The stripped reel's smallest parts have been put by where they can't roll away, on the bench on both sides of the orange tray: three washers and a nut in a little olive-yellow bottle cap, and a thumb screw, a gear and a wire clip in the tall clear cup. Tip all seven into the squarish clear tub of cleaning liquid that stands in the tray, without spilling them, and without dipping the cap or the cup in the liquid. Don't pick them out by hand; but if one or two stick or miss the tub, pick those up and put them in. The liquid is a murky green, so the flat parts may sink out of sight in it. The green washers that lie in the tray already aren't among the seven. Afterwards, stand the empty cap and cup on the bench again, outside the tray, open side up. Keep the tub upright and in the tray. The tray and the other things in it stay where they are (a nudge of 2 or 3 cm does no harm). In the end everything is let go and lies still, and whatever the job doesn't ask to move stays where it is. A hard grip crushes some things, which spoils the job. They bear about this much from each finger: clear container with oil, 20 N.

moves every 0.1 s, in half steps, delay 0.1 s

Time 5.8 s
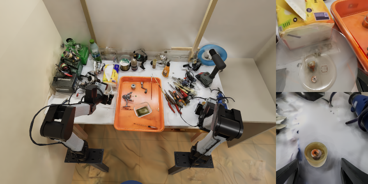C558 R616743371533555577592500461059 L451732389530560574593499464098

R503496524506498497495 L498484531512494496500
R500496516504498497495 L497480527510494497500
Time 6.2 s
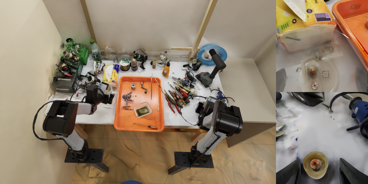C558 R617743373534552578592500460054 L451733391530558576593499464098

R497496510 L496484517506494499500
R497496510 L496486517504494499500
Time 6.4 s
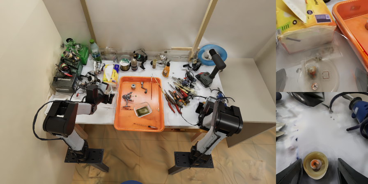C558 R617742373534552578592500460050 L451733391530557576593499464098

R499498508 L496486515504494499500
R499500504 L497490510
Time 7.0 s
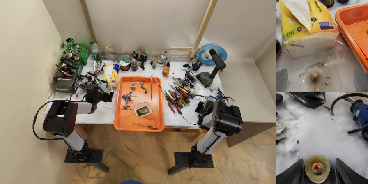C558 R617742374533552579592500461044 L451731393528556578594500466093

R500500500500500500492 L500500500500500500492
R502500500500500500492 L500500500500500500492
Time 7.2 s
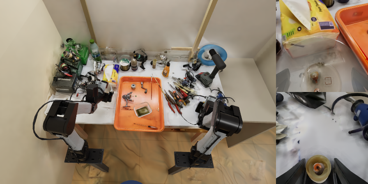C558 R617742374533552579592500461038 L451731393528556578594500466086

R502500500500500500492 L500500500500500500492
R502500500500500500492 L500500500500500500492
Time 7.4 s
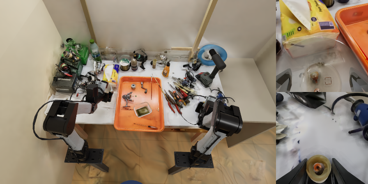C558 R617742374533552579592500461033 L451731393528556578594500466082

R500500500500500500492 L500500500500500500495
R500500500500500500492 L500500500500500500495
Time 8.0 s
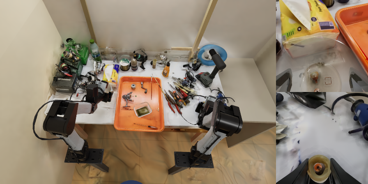C558 R617742375533552579592500461030 L451731393528556578594500466081

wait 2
R498488500
R496474499
R481454494
R465432493
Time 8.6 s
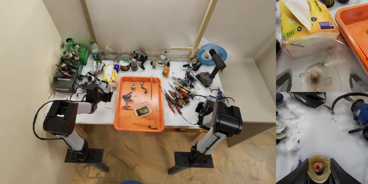C558 R617741374533553578592500461030 L451731393528556578594500466081

R431424485502498500500
R408436474
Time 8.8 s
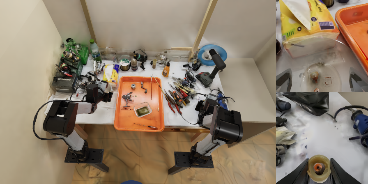C558 R613734375533550580593499463030 L451731393528556578594500466081

R384458459493500505500
R376480444489500506500
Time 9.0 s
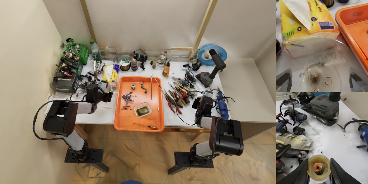C558 R604725376529547583594500467030 L451731393528556578594500466081

R375496436486502504500
R378502433486506502500
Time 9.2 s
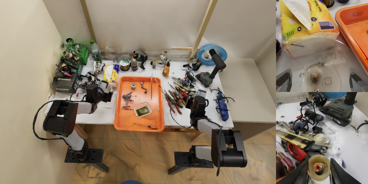C558 R591721374524547585596501472030 L451731393528556578594500466081

R383506437488508502500
R388498444492510499500
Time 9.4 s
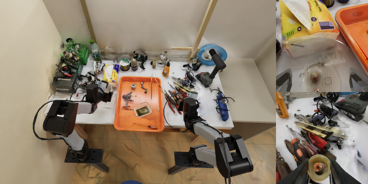C558 R574722368519551584598499479030 L451731393528556578594500466081

R391484454498512500500
R390482458502514500500
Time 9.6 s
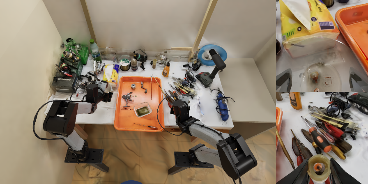C558 R561720364515552584598499482030 L451731393528556578594500466081

R392490458502514500500
R391494456504514499500
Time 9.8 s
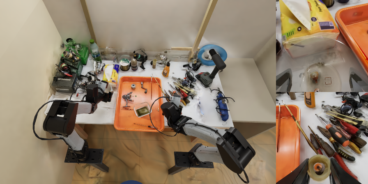C558 R548720362514553584599499485030 L451731393528556578594500466081

R392494458504514499500
R390492460506512499500
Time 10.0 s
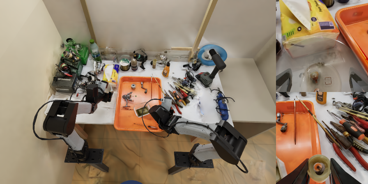C558 R536720358512554583599499486030 L451731393528556578594500466081

R399494465506512499500
R409496466506512497500
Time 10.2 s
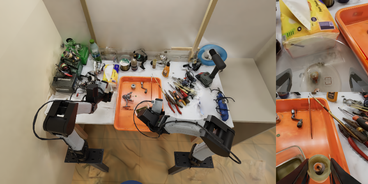C558 R527720356512554583599500486030 L451731393528556578594500466081

R432498473505512495500
R447498477505512495500
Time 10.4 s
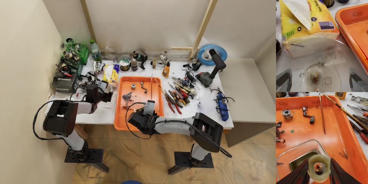C558 R514720353511554583599501486030 L451731393528556578594500466081

R473498481507512493500
R486496486507510493500
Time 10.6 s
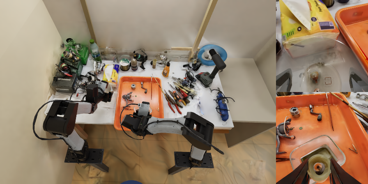C558 R510721352512554583599501485030 L451731393528556578594500466081

R505494491507508493500
R514492496507506493500
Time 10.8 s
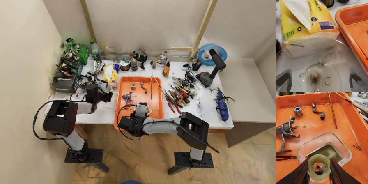C558 R507721351513554583599502484030 L451731393528556578594500466081

R518490498507506493500
R516490498507504493500
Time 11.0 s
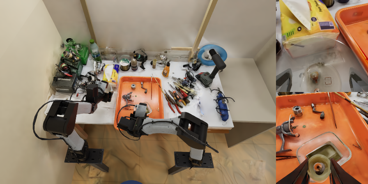C558 R508721351513554583599502483030 L451731393528556578594500466081

R514490498505504493500
R512490498505504493500
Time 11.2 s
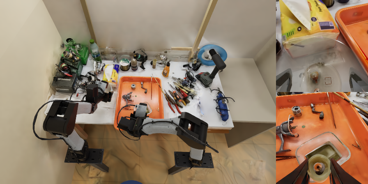C558 R508721351514554583598501483030 L451731393528556578594500466081

R510492499505502495500
R506494499
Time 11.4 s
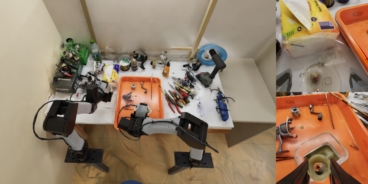C558 R509721351515553584598500482030 L451731393528556578594500466081

R504498499
hold
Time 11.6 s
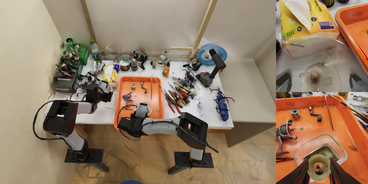C558 R509720351516551584598500481030 L451731393528556578594500466081

hold
hold
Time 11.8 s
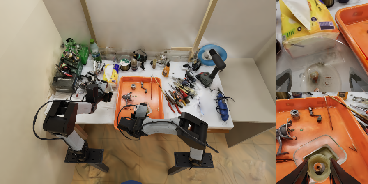C558 R509720351516551585598500481030 L451731393528556578594500466081

hold
R510504513495488480500
R516506526491478461500
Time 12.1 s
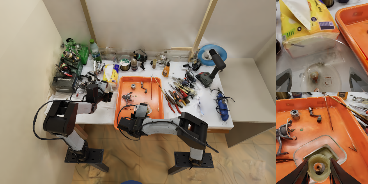C558 R510720351516551584598497482030 L451731393528556578594500466081

R524506543484458427500
R526500559478444408500
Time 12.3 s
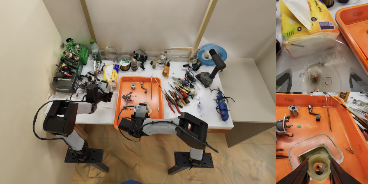C558 R511721352518551584598486488030 L451731393528556578594500466081

R522498560474432392500
R511492553471422387500
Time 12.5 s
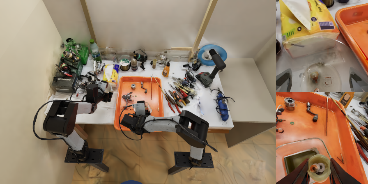C558 R515723356521551584592462500030 L451731393528556578594500466081

R497488537469418385500
R489488526467416385500
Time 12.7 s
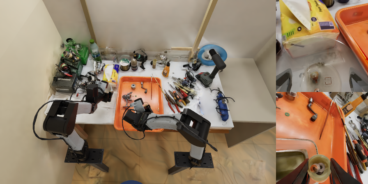C558 R517723360522551583576438518030 L451731393528556578594500466081

R480492517467416383500
R478494513467416383500
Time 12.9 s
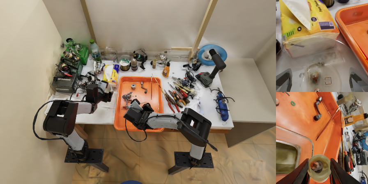C558 R516724361521552583541418541030 L451731393528556578594500466081

R476494513469420387500
R473496512472422393500
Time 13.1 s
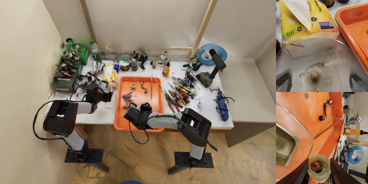C558 R516724361521552583515415550030 L451731393528556578594500466081

R473492512475428400500
R473490510478434406500
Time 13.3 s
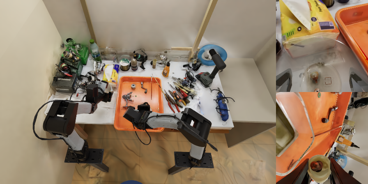C558 R516723361520552583483418555030 L451731393528556578594500466081

R475480509480438412500
R477470507483442414500
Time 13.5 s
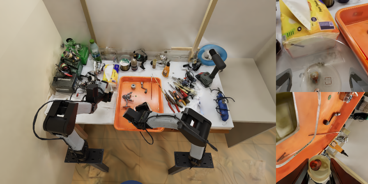C558 R515723362520551584451431554030 L451731393528556578594500466081

R480470505482442412500
R482470500484442409500
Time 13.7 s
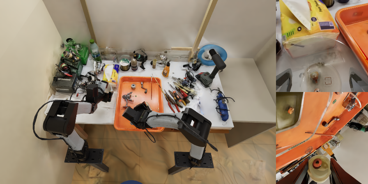C558 R514722362519551584436442550030 L451731393528556578594500466081

R486474500488450421500
R488478500489456431500
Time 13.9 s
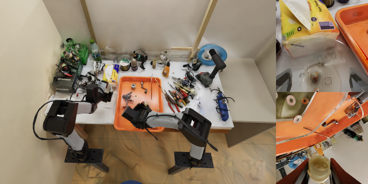C558 R513721362519550584419460543030 L451731393528556578594500466081

R490478501492470455500
R490480503495480474500
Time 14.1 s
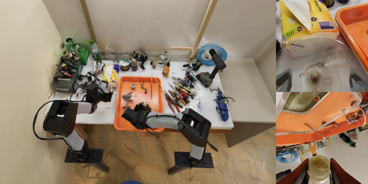C558 R514720361520549585408479534030 L451731393528556578594500466081

R488480504498488488500
R488480504499492496500
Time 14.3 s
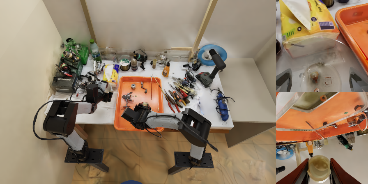C558 R514720361520549585407483532030 L451731393528556578594500466081

R488482504
R488482504
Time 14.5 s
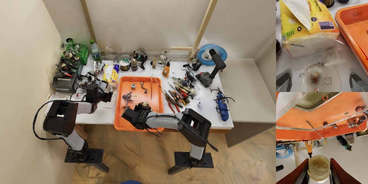C558 R514720361520549585406485531030 L451731393528556578594500466081

R488484504
R490486503
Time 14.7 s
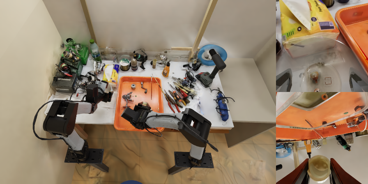C558 R513720361520549585406486530030 L451731393528556578594500466081

R494490501
R496498501
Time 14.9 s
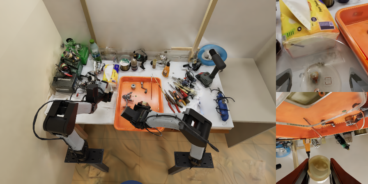C558 R513718362519548586406485529030 L451731393528556578594500466081

hold
R498504500
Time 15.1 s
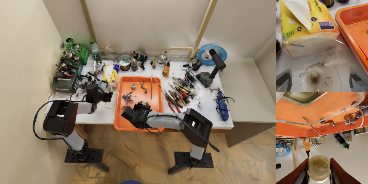C558 R513718362518548586406484529030 L451731393528556578594500466081

R498504500
hold
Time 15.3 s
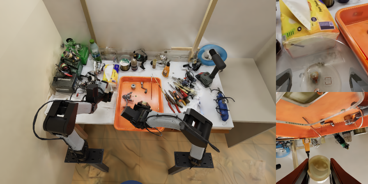C558 R512718362518549585406484529030 L451731393528556578594500466081

hold
hold
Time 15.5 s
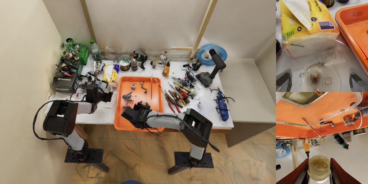C558 R512718362518549585406484529030 L451731393528556578594500466081

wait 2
R518500502502512518500
R533496504507524537500
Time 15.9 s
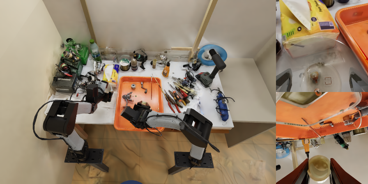C558 R512718362517549585406483529030 L451731393528556578594500466081

R576494508513546567500
R611492514518560590500
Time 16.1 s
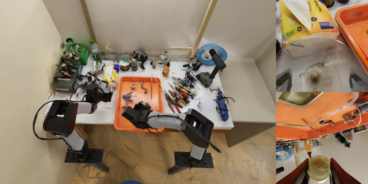C558 R515717361517549585411470535030 L451731393528556578594500466081

R646496519522572604500 L500488498
R656496522527574613500 L500474498
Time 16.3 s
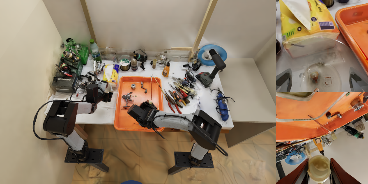C558 R527716363521550584428450548030 L451731393528556578594500466081

R654500522529572613500 L505446495
R650502523531568613500 L509420493
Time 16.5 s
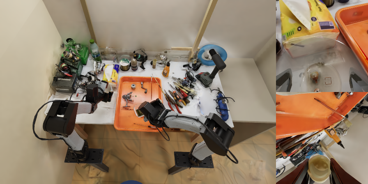C558 R542716364525550583454431556030 L451730393528557578594500467081

R643506526533566611500 L526390481502498500500
R641510528535564610500 L540384465500494498500
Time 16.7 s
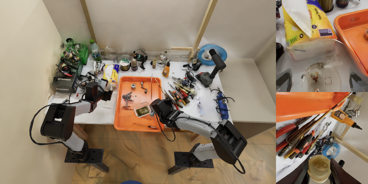C558 R557716366529551581485419556030 L452721393528554579594501466081

R637514528539562612500 L564402435494480499500
R635518529541562612500 L576424417490466499500
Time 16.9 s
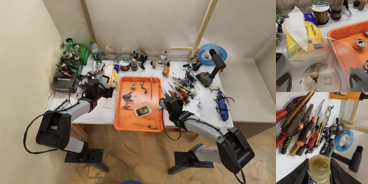C558 R571717367532552579517414549030 L459710390529551581594501466081

R629520532546562617500 L584458402488450502500
R623522534550564621500 L574480402488436504500
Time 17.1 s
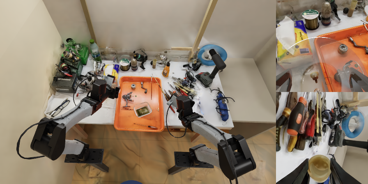C558 R581718368534553578539417539030 L469705384528552581595499468081

R611526534557566624500 L562500403490426503500
R597534536559568625500 L553508410495422505500
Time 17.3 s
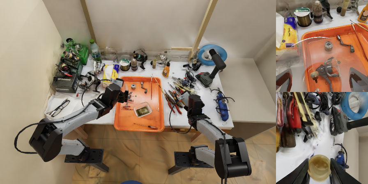C558 R595720369537553576567428518030 L481703375521554581597498476081

R579544532561570627500 L540520418499426506500
R568544529565572627500 L528522424503434508500
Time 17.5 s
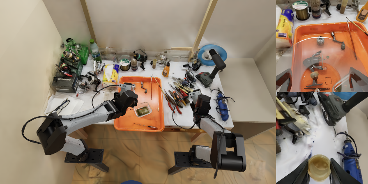C558 R607725371537555575589456489030 L494705366508557582600498492081

R554552527553552594500 L510518436505448507500
R550560524540532559500 L501512447507458509500
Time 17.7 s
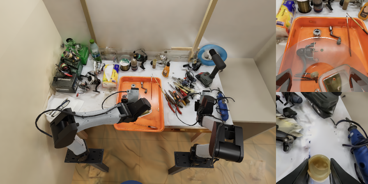C558 R613730372536556574593482468030 L500707360499558582600498503081

R529558520528514533500 L487506463507470509500
R514548518522504517500 L482502474508478511500
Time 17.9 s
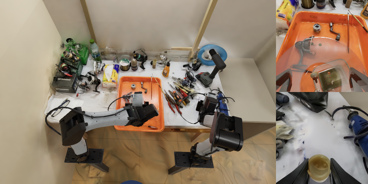C558 R616738372535558574592493462030 L503709356494557582599497510081

R504522518521500507500 L472498486506484511500
R502508518519500504500 L471492496506488511500
